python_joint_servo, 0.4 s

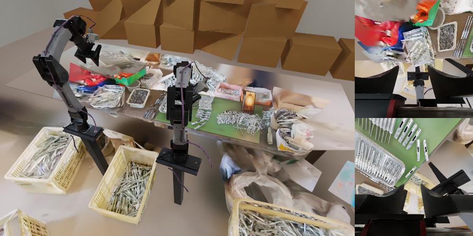R joints 15 78 72 -73 15 64, 243 -256 164, 26 -20 -95, -75 -65 -7, 50. L joints 11 86 109 -86 4 10, 277 358 296, 46 2 -89, 1 -100 -1, 87. Camera -500 -481 839, 66 25 -71, 35 -94 0
right.servo_j([0.269, 1.357, 1.257, -1.268, 0.260, 1.109])
right.gripper.move(0.050)
left.servo_j([0.199, 1.498, 1.906, -1.509, 0.074, 0.168])
left.gripper.move(0.087)

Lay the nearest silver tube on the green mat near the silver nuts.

right.servo_j([0.388, 1.456, 1.073, -1.169, 0.292, 1.899])
right.gripper.move(0.032)
